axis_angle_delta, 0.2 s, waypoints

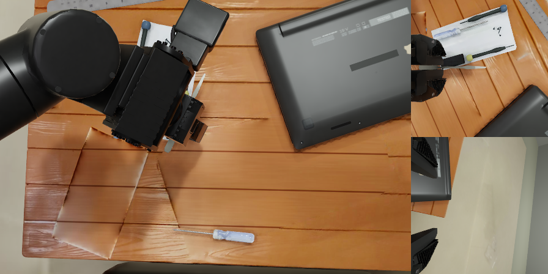R 493 -345 183, 81 20 -56, 25 -97 3, 82. L 378 95 60, 1 0 -100, -43 -90 0, 7. Camera 284 -1 836, 10 7 -99, 2 -100 -7

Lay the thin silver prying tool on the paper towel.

left position: 2.7 2.3 -0.7; rotation: 0.00 -0.01 1.00 14.0; gripper: 0.0
